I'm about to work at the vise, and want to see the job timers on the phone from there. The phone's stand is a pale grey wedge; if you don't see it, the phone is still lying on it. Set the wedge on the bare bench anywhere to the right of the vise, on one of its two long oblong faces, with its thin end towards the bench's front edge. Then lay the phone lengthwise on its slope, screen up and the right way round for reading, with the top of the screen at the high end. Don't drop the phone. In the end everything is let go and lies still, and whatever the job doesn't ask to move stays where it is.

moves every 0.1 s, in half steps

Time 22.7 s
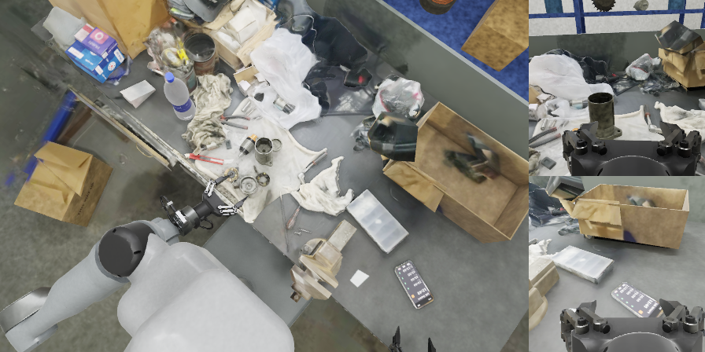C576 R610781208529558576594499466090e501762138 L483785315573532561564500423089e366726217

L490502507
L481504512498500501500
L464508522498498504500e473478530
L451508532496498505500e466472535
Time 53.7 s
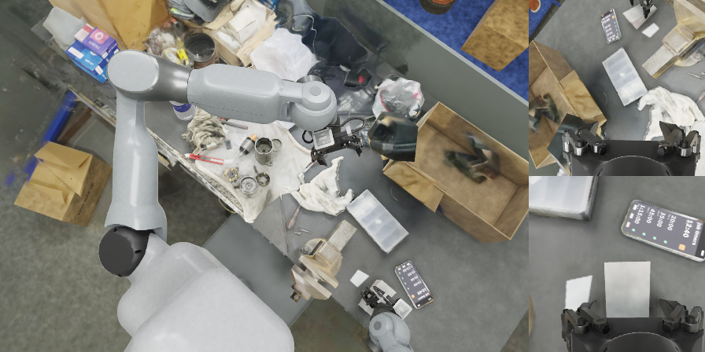C576 R598822228520595522575500434088e592681152 L555736320542590485410539481089e437668344

R518434521502498499500
R524430525503494500500
R537454520504480499500e478490464
R549476515506468498500e489474488
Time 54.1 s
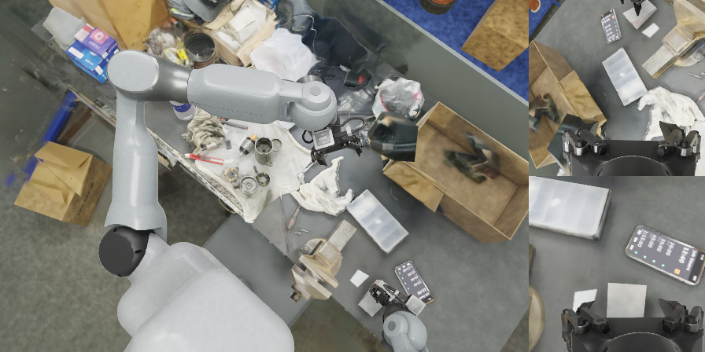C576 R603812232517595527582501443088e588678146 L555736320542590485410539481089e437668344

R554496499503464498500
R558500491500462497500
R557504489499462498500
R556506491499462498500e511476532
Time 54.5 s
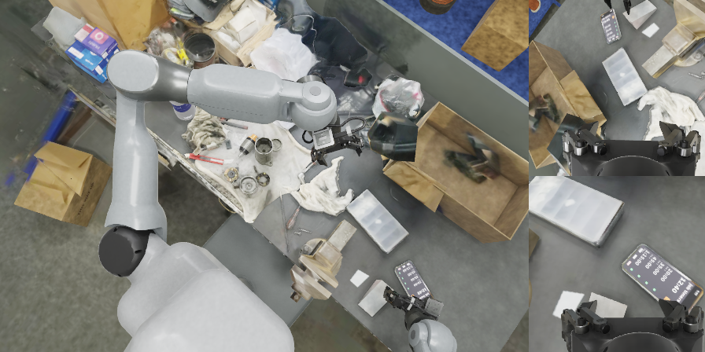C576 R613811234509594534595502469088e588673148 L555736320542590485410539481089e437668344

R552510489499462498500e513486530
R551512484499462498500
R550512487500462500500
R550512487499462498500
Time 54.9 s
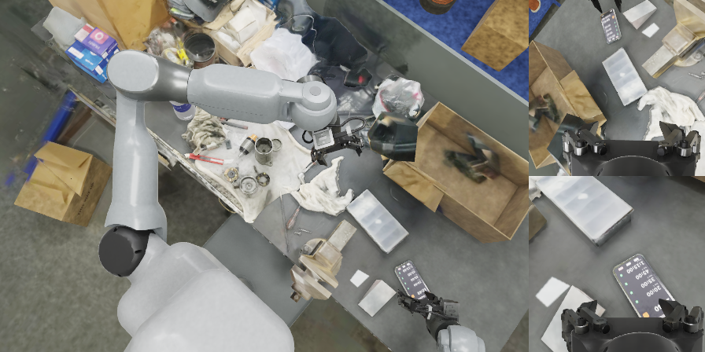C576 R623811234499593538600502498088e591671155 L555736320542590485410539481089e437668344

R553514487499462498500e516520528
R549514488499462498500e520524533
R542526493502464499500
R531540494500462500500
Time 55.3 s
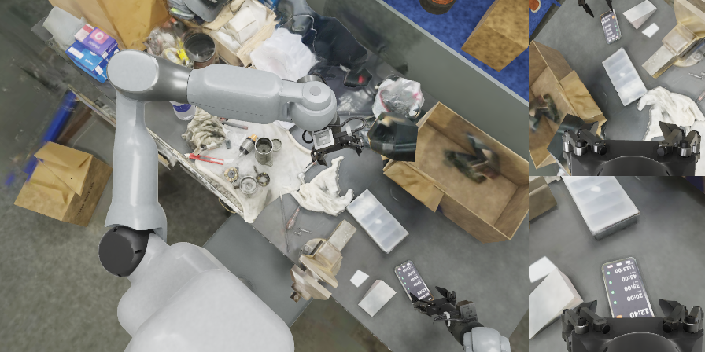C576 R632813235489591539596500526088e595675162 L555736320542590485410539481089e437668344

R513548498497470500500
R500548497494482499500
R489540498496486501500
R492532499497490502500
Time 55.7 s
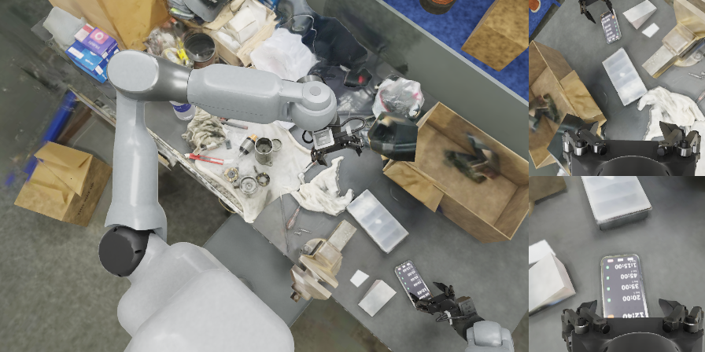C576 R633820237485592537592499539088e598678172 L555736320542590485410539481089e437668344

R492528499497492502500
R492520496497494500500
R492516496
R493516498498496501500
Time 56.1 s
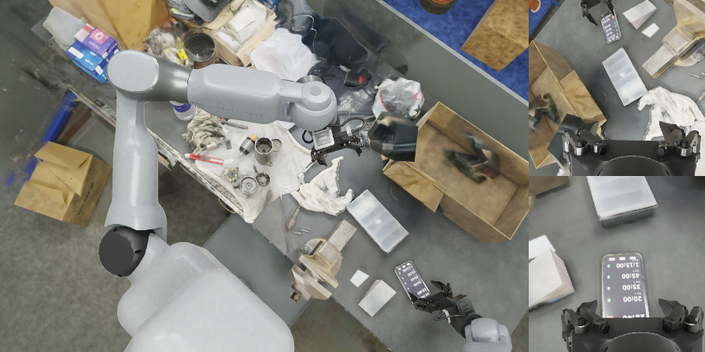C576 R633822237484592536591499542088e599680175 L555736320542590485410539481089e437668344

R493518498
R495518496498496501500
R492516496498494501500
R492514496
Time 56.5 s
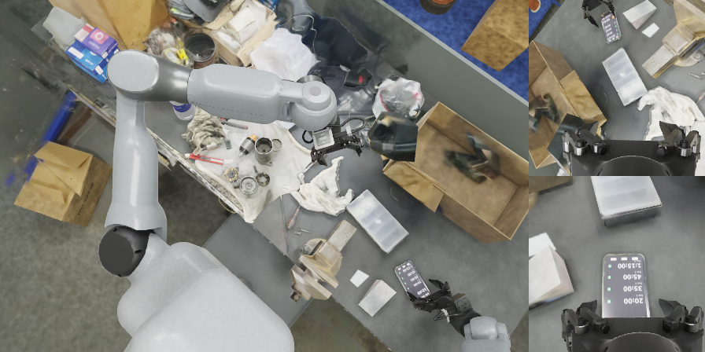C576 R633824238482592536589500545088e600682177 L555736320542590485410539481089e437668344

R494510495
R496508495
R496506495
R495506494
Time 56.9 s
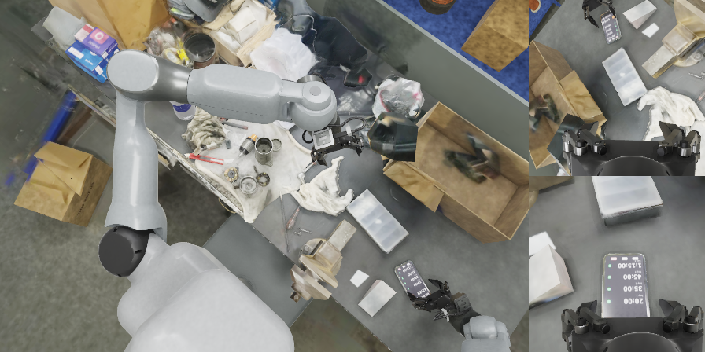C576 R633825238482592536589500545088e600682177 L555736320542590485410539481089e437668344

R495506494
R495506494
R494506495
R494506495
R495506494
R495506494
R495506494
R495506494
R495506494
R496506495
R498504497
hold
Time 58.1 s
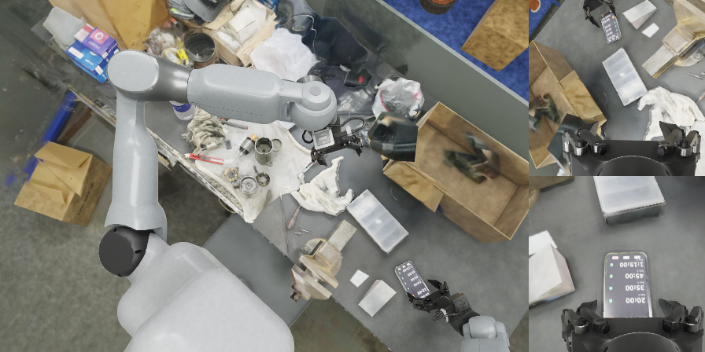C576 R632825238482592535589500545088e600682178 L555736320542590485410539481089e437668344

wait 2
R498504501
R498508501
R497510502
R498508504
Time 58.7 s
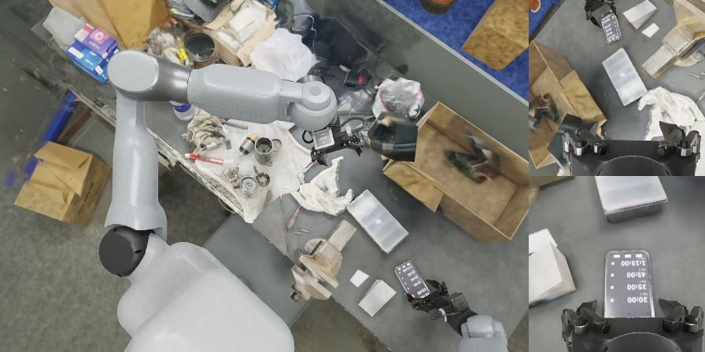C576 R631827237482592535589501546088e600683179 L555736320542590485410539481089e437668344

R499508506
R499508506
R499508506
R499506506
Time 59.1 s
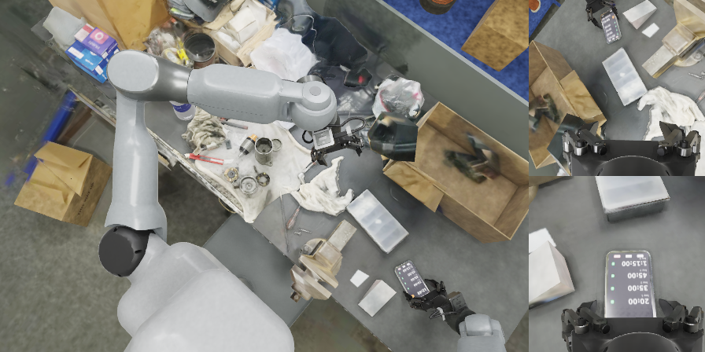C576 R631828238482592535589501546088e600684180 L555736320542590485410539481089e437668344

R501506504
R501504504
R500502503
R501502504
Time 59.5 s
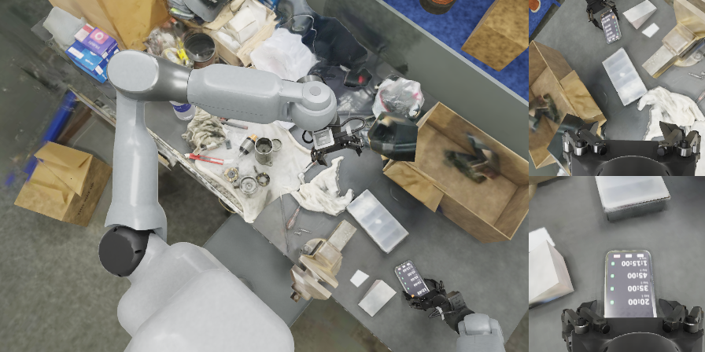C576 R631829238482592535589501546088e601685180 L555736320542590485410539481089e437668344

R501502504
R500504503
R501502504
R500502503
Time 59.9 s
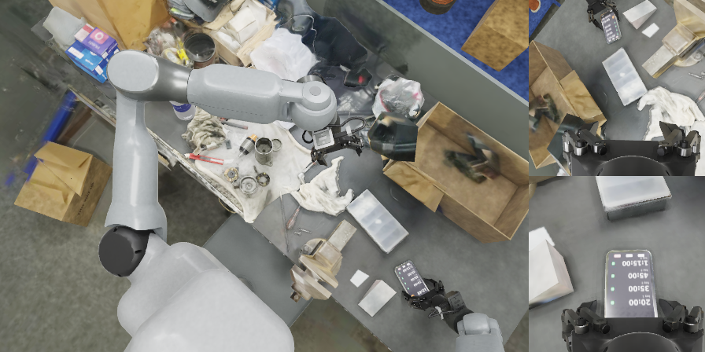C576 R631830238482592535589501546088e601685181 L555736320542590485410539481089e437668344

R501502504
R501504504
R501502504
hold
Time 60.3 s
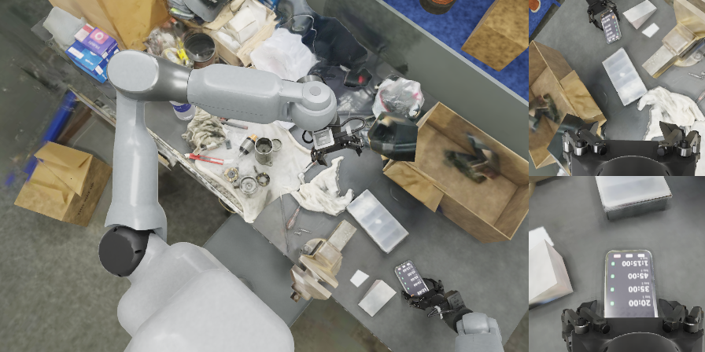C576 R631831239482592535589501546088e601685181 L555736320542590485410539481089e437668344

hold
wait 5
R500500500500500500467
R500500500500500500467
R500500500500500500476
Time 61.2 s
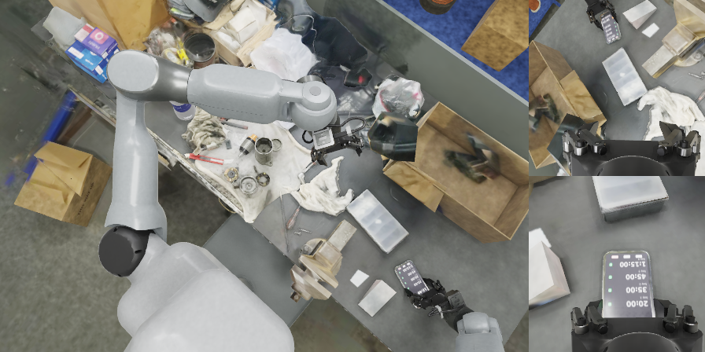C576 R631830240482592536589500545072e601685181 L555736320542590485410539481089e437668344

R496502498500500500485
R496502498500500500485
R498502497500500500485
R498500497
R498500497
R498502497
R498502497
R498500497
R498500497
R498502497
R499502496
R499500496
R496490495497496500490
R492480493497490500490
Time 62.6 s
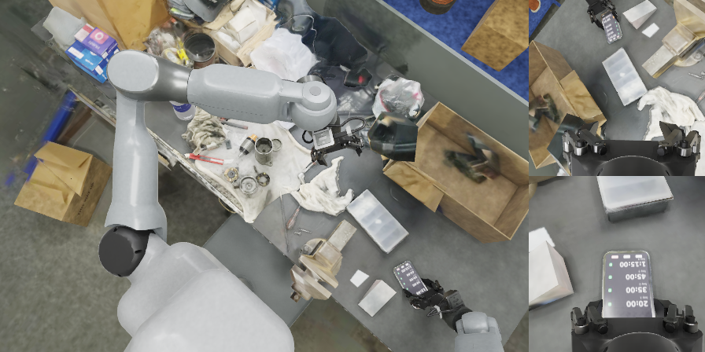C576 R630830239482592535589500546072e601685181 L555736320542590485410539481089e437668344

R490458493498482497490
R492438499499478496490
R490426503499476496490
R490422500499474496490
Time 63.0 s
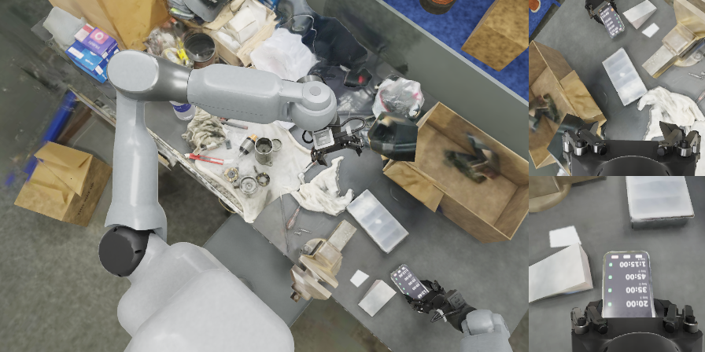C576 R626820236477594527579501562072e599676178 L555736320542590485410539481089e437668344

R486426501498470494490
R484432499497466492490
R480448503498464491490
R479462506498462491490
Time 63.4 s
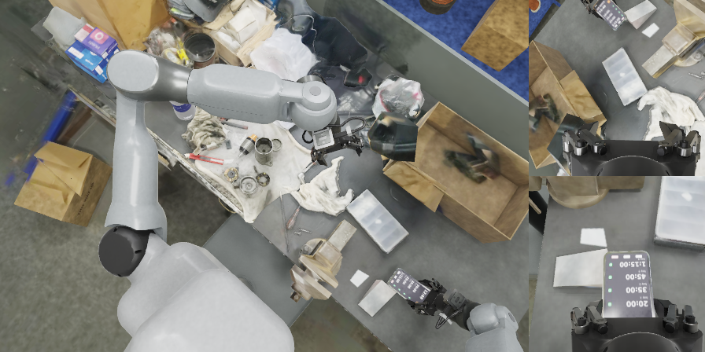C576 R621809235476595518561500579072e597668177 L555736320542590485410539481089e437668344

R476480505498462491490
R476488505498462491490
R475492504497462492490
R477492502497462490490
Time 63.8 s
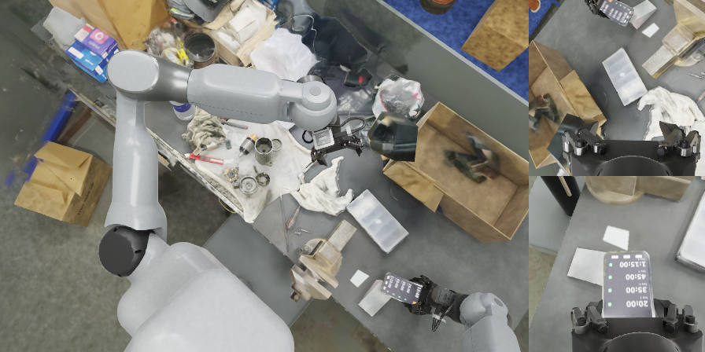C576 R616808234478597509537500593072e596663181 L555736320542590485410539481089e437668344

R478494504497462490490e495484506
R474494502498462491490e496488501
R476496505501464492490
R477498502504464492490
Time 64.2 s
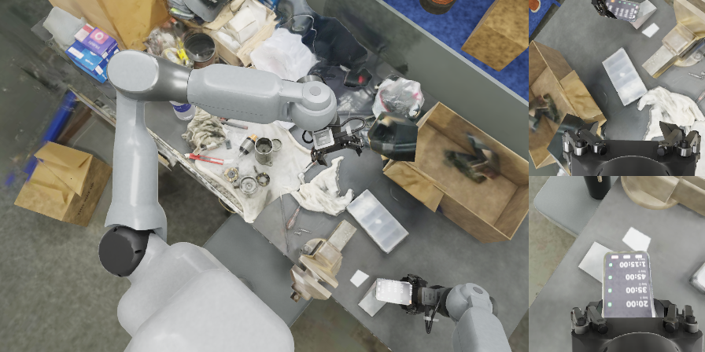C576 R611809233483598503510499599072e595661182 L555736320542590485410539481089e437668344

R479502498504462492490
R479504496502462493490
R480504497504462492490
R482504496504464492490e498500481
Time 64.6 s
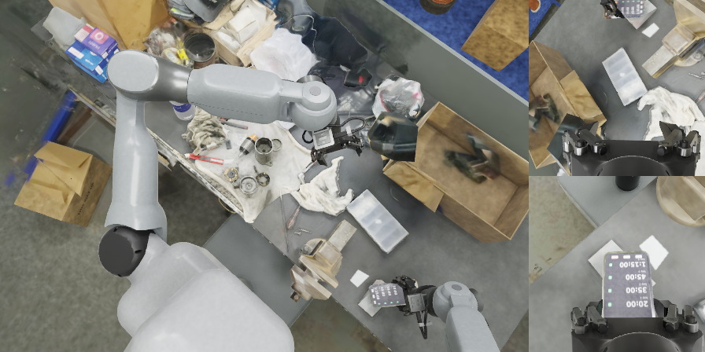C576 R606810231488599500482498598072e595660181 L555736320542590485410539481089e437668344

R481504494504464492490
R479504498505464494490
R479504498505464494490
R480506493504464492490
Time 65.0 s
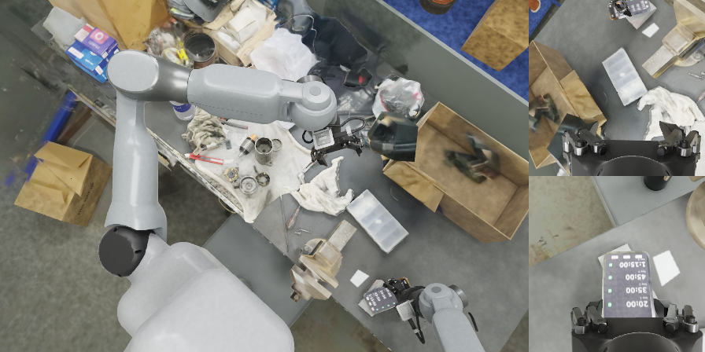C576 R603812230494600500455498589072e594660179 L555736320542590485410539481089e437668344

R480508493504464492490
R478506494505464494490e499508476
R481506494505464494490e500510470
R479508496505466494490
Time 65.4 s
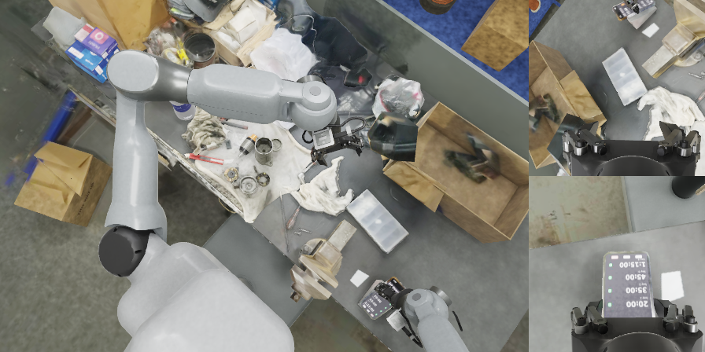C576 R599814228500600501432499574072e594661176 L555736320542590485410539481089e437668344

R484514499504476495490
R492518503503488498490
R497518502502492499490
R498516501e507520492
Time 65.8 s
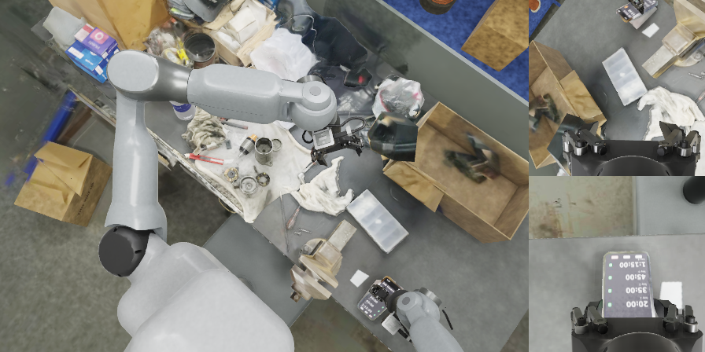C576 R597817228502600503426500567072e595663176 L555736320542590485410539481089e437668344

R501510502502496499490e503518488
R501510502
R501510502
R504510505
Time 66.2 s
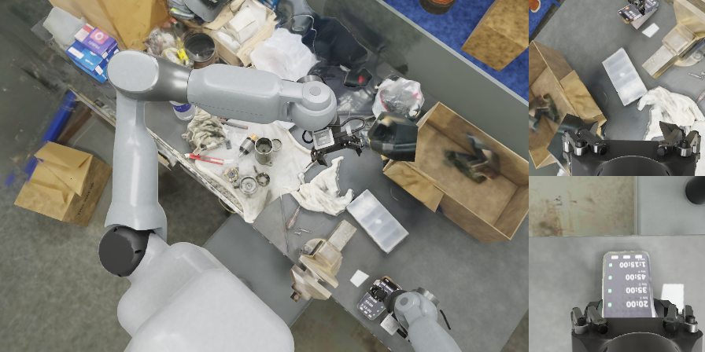C576 R597819228502600503424500565072e596666175 L555736320542590485410539481089e437668344

R504510505
R504508505
R502504503
R504500505
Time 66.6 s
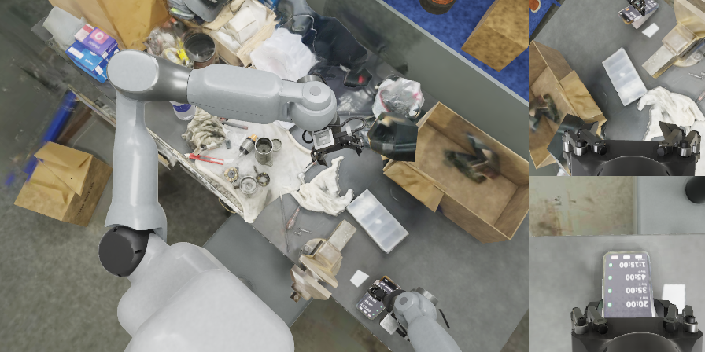C576 R597821228502600503425499566072e596667176 L555736320542590485410539481089e437668344

R504500505
R504498505
R502498503
R502498503
R504498502
R504498502
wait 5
R501500502500502500518
R501500502500502500518
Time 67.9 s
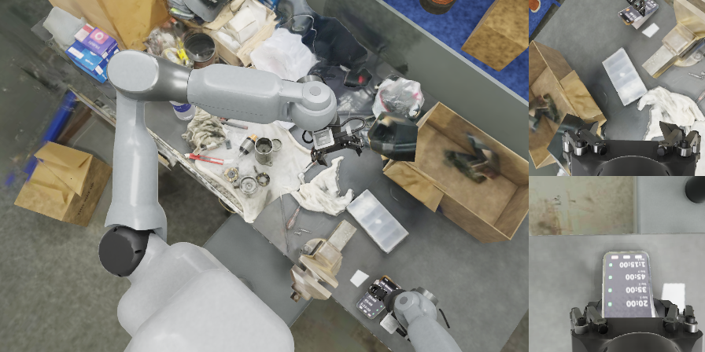C576 R597821228502600503425499566079e596667176 L555736320542590485410539481089e437668344

R501500502500500500515
R500500500500500500505
hold
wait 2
R500490500
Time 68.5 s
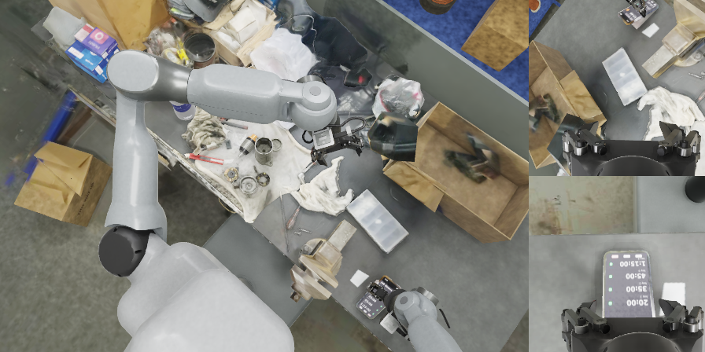C576 R597820228502600503425499566088e596666176 L555736320542590485410539481089e437668344

R500478500
R499456498
R498442497
R498434501
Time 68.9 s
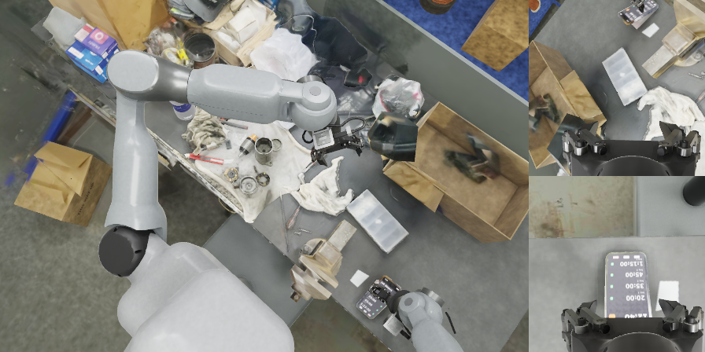C576 R597812227502600503425500566088e593661172 L555736320542590485410539481089e437668344

R500432503
R502448503
R504462502
R502480499
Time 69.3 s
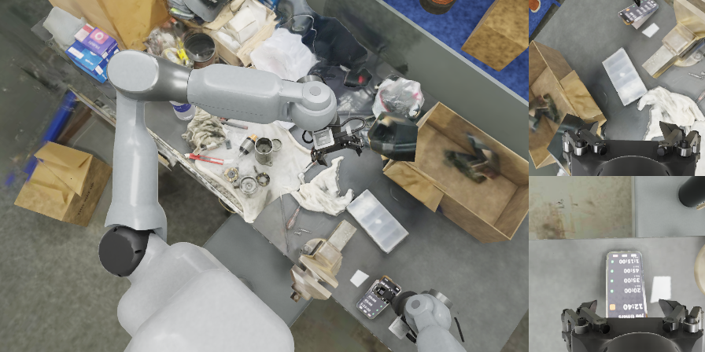C576 R597803228502600503425499566088e590656167 L555736320542590485410539481089e437668344

R500492500
hold
hold
hold
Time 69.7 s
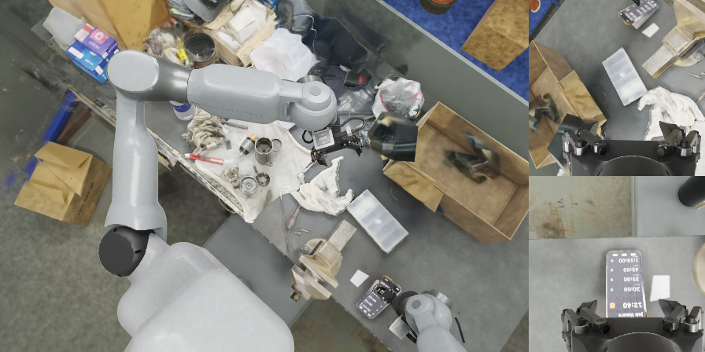C576 R597802228502600504425499566088e589655166 L555736320542590485410539481089e437668344

hold
hold
hold
hold
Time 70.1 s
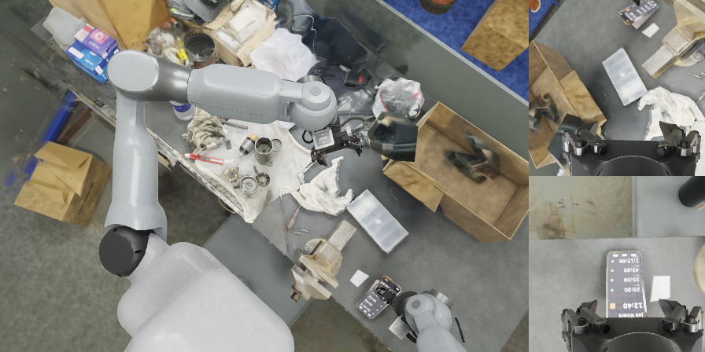C576 R597802228502600503425499566088e589655167 L555736320542590485410539481089e437668344

hold
hold
hold
hold
